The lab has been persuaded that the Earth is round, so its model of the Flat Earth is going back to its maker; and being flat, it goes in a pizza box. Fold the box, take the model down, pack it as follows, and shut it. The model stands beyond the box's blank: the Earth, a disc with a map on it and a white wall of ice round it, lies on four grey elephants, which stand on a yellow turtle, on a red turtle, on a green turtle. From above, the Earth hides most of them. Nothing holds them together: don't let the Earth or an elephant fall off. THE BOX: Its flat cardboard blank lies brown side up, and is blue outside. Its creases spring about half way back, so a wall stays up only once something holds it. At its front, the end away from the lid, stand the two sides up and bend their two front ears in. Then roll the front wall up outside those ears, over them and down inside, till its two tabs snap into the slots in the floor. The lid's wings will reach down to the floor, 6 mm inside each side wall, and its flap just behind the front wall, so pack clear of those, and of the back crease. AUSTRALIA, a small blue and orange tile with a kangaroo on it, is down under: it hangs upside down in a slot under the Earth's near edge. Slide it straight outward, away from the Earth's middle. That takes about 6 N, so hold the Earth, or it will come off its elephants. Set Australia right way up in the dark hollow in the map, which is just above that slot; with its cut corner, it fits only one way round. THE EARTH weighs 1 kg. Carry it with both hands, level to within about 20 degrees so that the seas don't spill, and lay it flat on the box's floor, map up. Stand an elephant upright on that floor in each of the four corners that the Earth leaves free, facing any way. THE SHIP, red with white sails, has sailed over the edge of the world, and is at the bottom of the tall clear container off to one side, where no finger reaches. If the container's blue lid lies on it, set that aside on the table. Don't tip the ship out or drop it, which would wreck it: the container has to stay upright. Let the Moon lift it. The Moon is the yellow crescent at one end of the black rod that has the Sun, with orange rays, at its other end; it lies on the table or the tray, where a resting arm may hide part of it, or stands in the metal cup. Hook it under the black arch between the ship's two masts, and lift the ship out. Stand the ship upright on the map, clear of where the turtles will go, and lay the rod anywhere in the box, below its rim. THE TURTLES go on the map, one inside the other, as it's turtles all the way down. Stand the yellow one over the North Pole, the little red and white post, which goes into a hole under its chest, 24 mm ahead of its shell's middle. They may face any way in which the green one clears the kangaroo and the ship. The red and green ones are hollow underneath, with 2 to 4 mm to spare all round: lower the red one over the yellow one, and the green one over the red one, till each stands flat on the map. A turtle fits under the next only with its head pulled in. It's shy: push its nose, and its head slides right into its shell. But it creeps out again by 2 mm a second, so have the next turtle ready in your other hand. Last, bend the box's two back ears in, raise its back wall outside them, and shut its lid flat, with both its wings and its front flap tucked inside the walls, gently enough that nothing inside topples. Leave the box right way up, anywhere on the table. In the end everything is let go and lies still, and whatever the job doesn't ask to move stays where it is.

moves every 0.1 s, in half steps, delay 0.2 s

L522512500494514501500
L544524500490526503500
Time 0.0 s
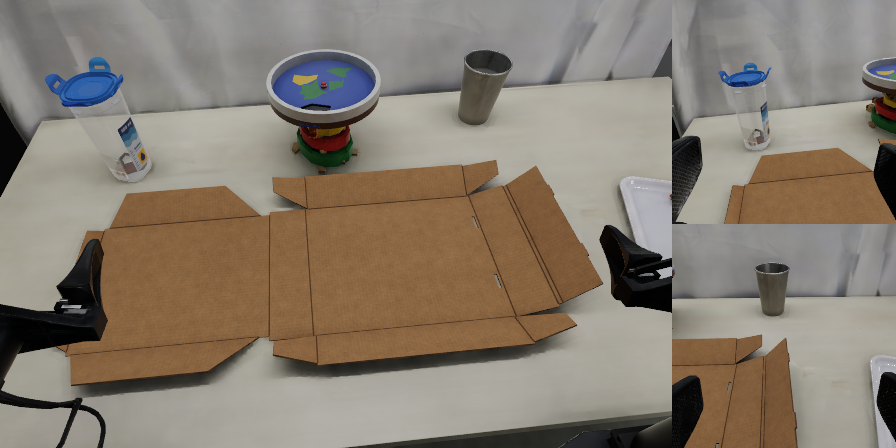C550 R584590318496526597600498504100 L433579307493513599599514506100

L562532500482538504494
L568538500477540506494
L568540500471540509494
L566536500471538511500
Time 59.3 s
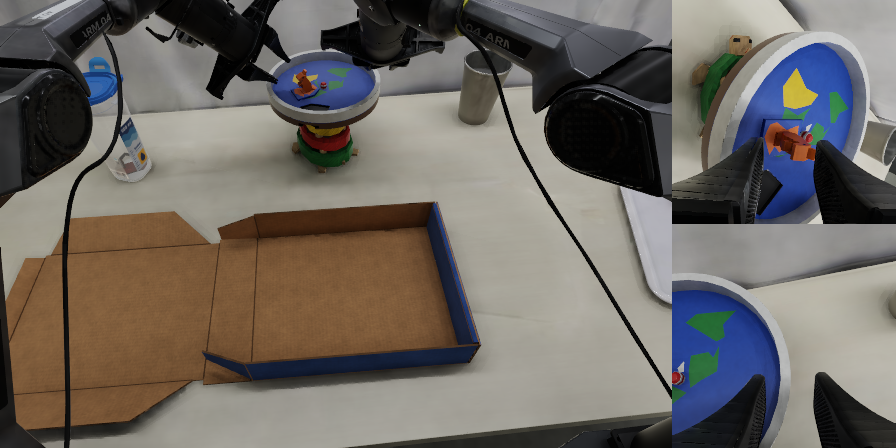C550 R519591401507577564599501489027 L478593401546577545564436544029

L484480521530518543500
L484482521528518543500
L484484521528518543500
L484480521530520543500
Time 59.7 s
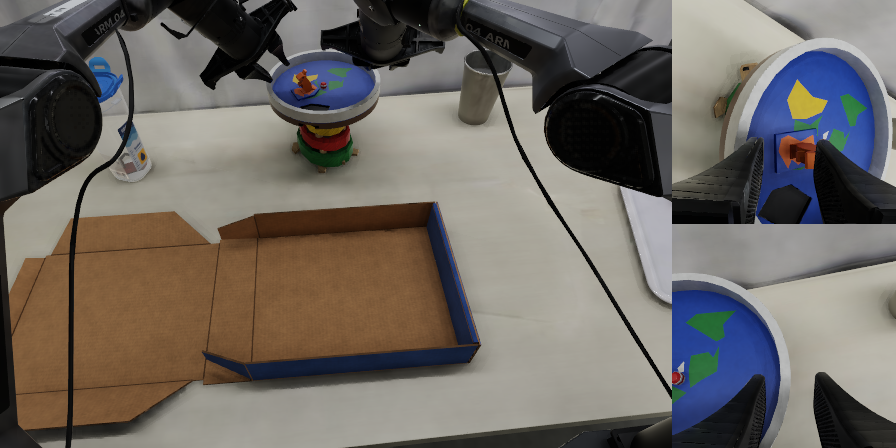C550 R519591401507577564599501489027 L477594402536580548579447530029

L484478521530520543500
L484482519528522545500
L486484519526522544500
L486486517524522544500
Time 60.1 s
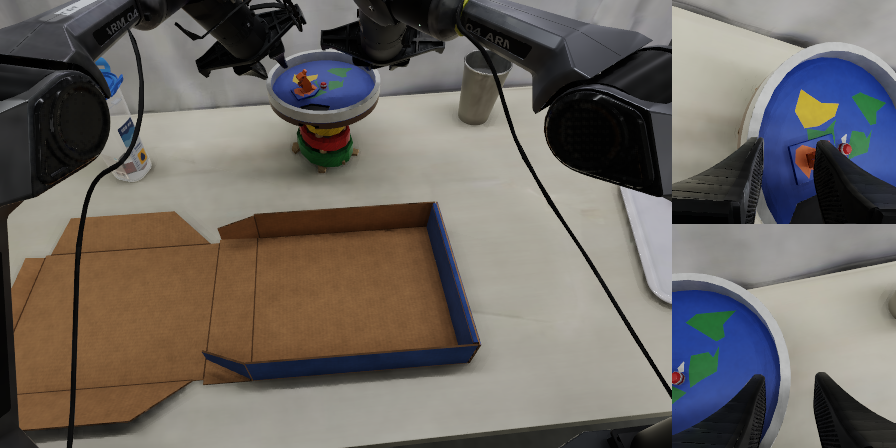C550 R519591401507577564599501489027 L476593403525581553592463514029

L486484517522522544500
L486482517522522542500
L486482517522522542500
L490482517520516528500
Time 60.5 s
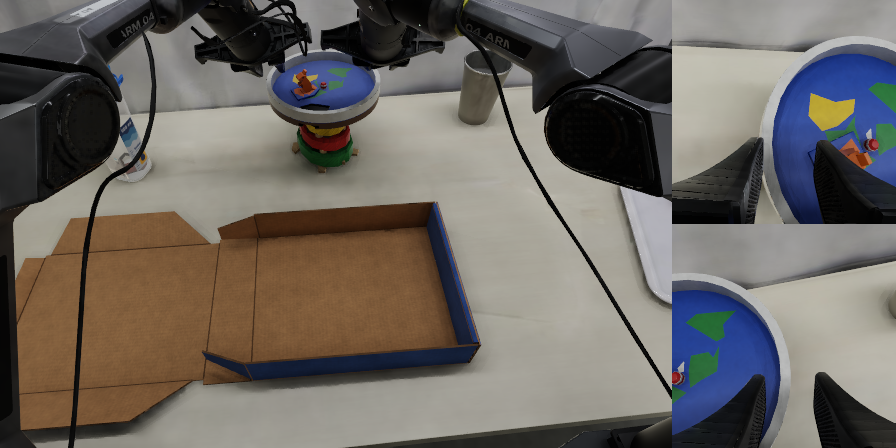C550 R519591401507577564599501489027 L475594403514581557599485498029

L493480515515508515500
L495480514511504507500
L495480514510502503500
L497480512510500503500
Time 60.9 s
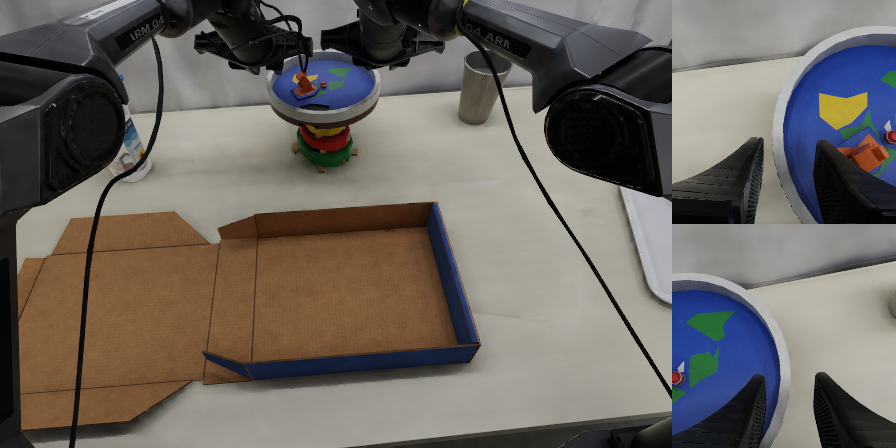C550 R519591401507577564599501489027 L474594404507580559599499489029

L497480512510500503500
L497482510508500501500
L499486508506500501500
L500494504
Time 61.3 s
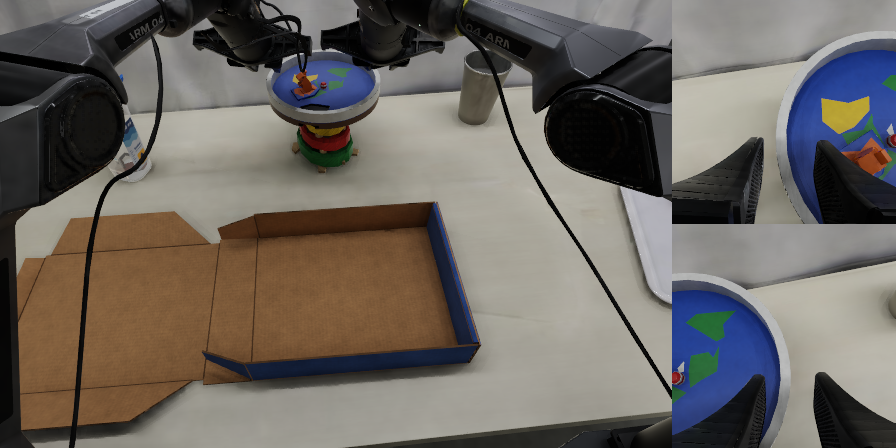C550 R519591401507577564599501489027 L474593405507579561599501488029

L500496502
hold
hold
hold
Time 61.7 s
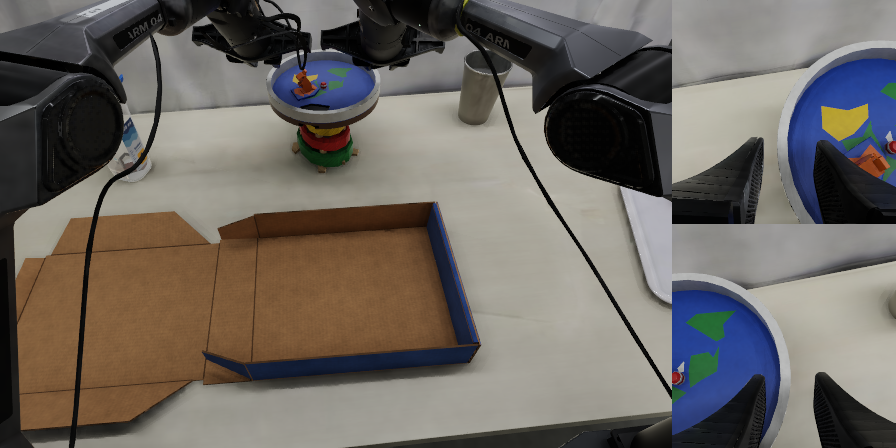C550 R519591401507577564599501489027 L473592405507578563599501488029

R503522508 L497516512
R504542518 L492534523
R504556526 L491548529
R503564528 L494560528
R506554527 L496558522
R504544524 L500550518
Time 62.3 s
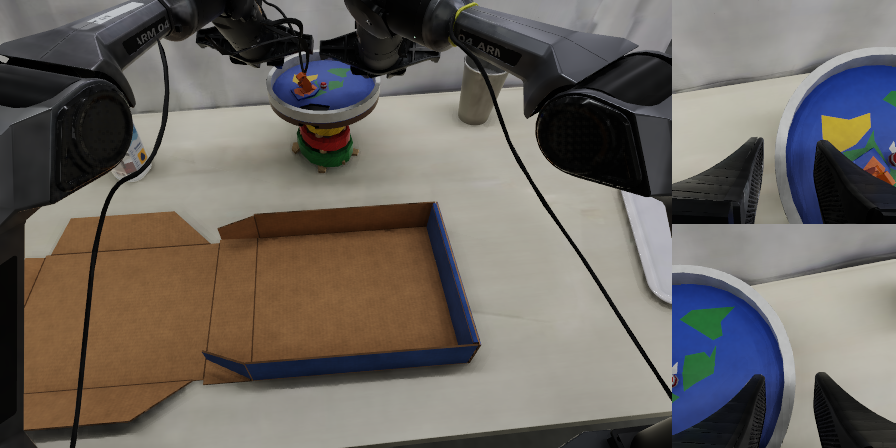C550 R518597402507577563599500489027 L474595408507577564599501488029

R503526516 L501532512
R501512510 L499520508
R501498508502500502473 L497512506498500500471
R501496508504500502473 L496512504498500500471
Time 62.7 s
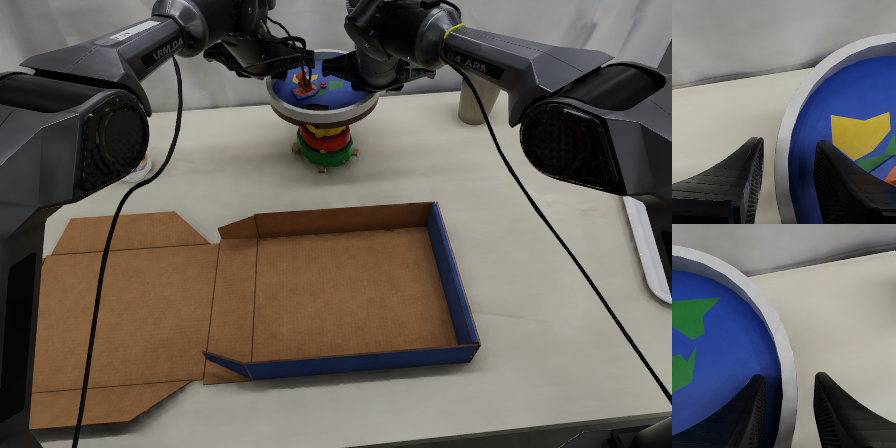C550 R518604405507578562599499489027 L474601410507577563599501488029

R503496506502500502487 L496514502498500500484
R500496504502498500492 L502516498
R500496504502498500492 L502514498
R500498504502498500492 L502514498
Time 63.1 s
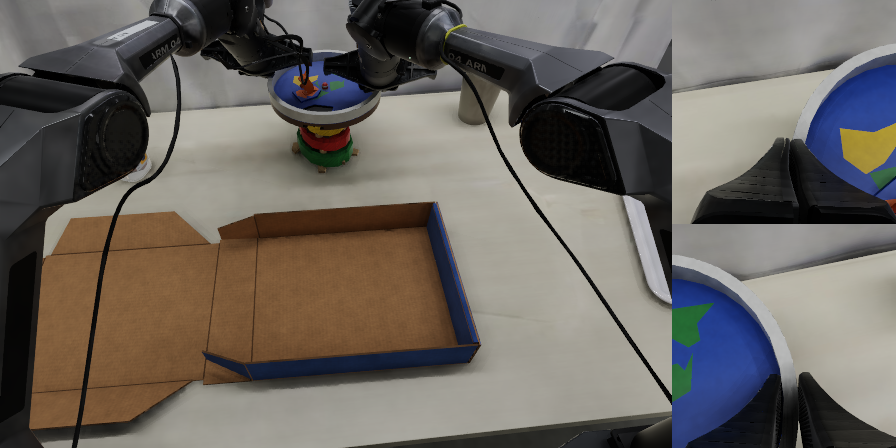C550 R519604406507577563599501488009 L473601411506577564599501489000

R500486502 L500502498
R500474502 L500488498
R500464500 L500476498
R500452500 L500466496
R500444500 L500458496
R500438498 L500456496
